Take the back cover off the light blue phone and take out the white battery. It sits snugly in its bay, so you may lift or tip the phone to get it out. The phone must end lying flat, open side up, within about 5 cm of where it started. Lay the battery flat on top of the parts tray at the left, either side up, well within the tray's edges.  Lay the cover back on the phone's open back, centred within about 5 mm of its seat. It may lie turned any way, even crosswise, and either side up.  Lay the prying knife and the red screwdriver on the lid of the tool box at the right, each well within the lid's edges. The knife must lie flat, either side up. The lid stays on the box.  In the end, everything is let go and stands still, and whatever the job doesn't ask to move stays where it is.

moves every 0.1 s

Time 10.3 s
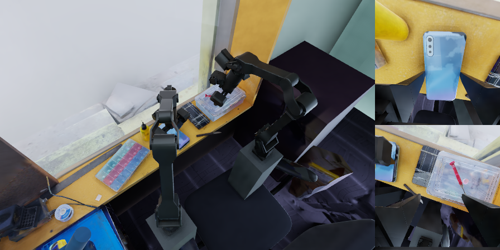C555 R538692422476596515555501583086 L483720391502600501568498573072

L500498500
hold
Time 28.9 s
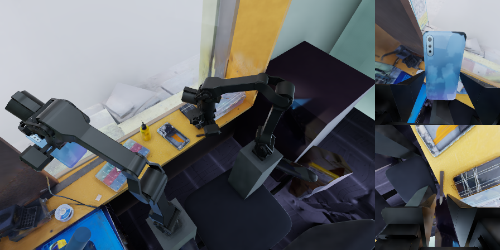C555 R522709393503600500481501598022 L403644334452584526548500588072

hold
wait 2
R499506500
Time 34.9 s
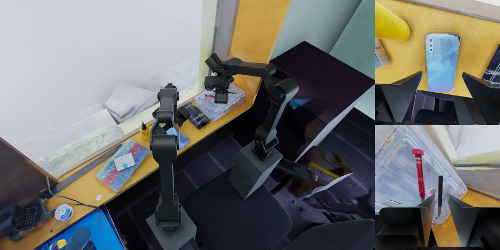C555 R544704448507591542512458590025 L484715391501600501569499572085

R500471479494508510521 L506455494503500505500
R501475470489512516521 L508453492504499507500
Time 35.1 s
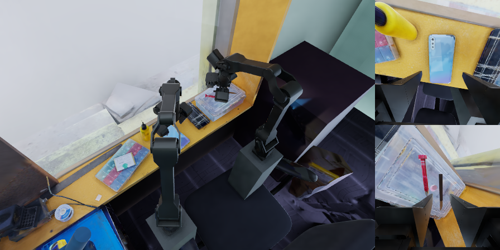C555 R544699444503593537521463591042 L486706390497600503569500572085

R501476463486516522533 L507464494503499506500
R501476460485518525519 L504477496501499504500
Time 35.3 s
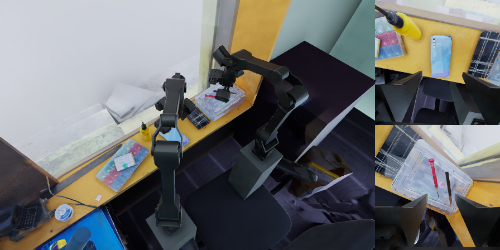C555 R544694436492596528536477590064 L487699389493600505568501573085

R501479465486516522525 L501491498
R501483471488513518511 L500497499
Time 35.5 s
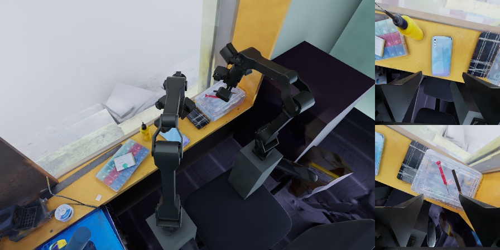C555 R544690429480596520549492587079 L487698388492600505568502573085

R501488481493508511513
R501492489496505507500
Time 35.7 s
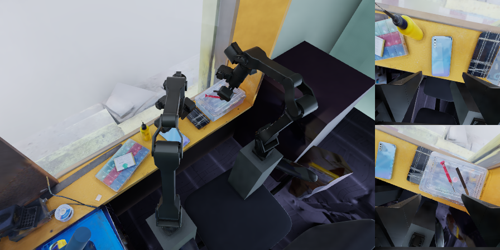C555 R544688426475595517554499584084 L487698388492600505568502573085

R500496495498503503500
R500498499
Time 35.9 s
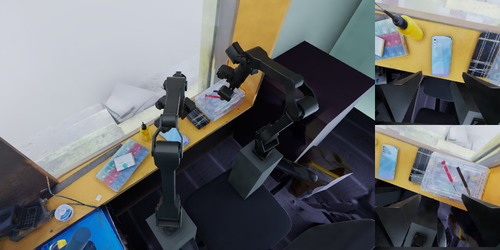C555 R544687425473595516555501584085 L487698388492600505568502573085

R500499500
hold
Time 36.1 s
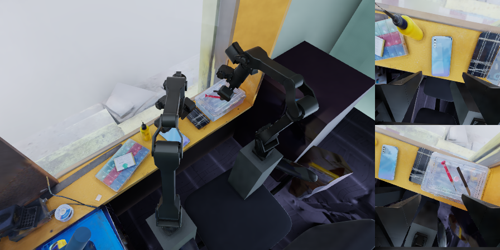C555 R544687425473595516555501584085 L487698388492600505568502573085

hold
hold
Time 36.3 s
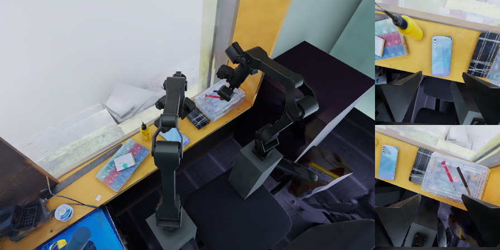C555 R544687425473595516555501584085 L487698388492600505568502573085

hold
hold
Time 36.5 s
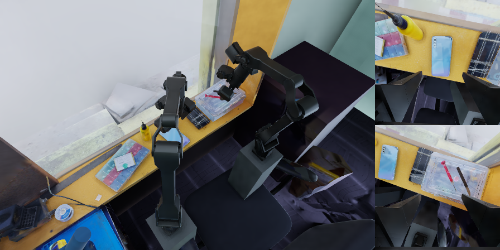C555 R544687425473595516555501584085 L487698388492600505568502573085

hold
hold
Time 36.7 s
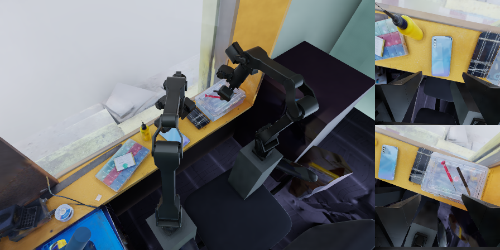C555 R544687425473595516555501583085 L487698388492600505568502573085

hold
hold
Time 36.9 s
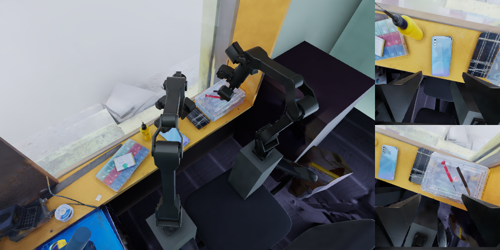C555 R544687425473595516555501583085 L487698388492600505568502573085

hold
hold
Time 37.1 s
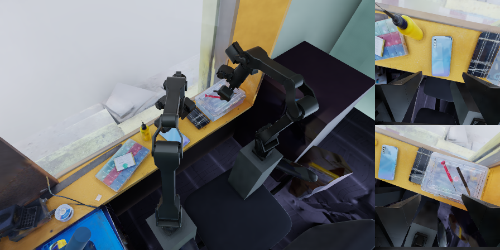C555 R544687425473595516555501583085 L487698388492600505568502573085

done
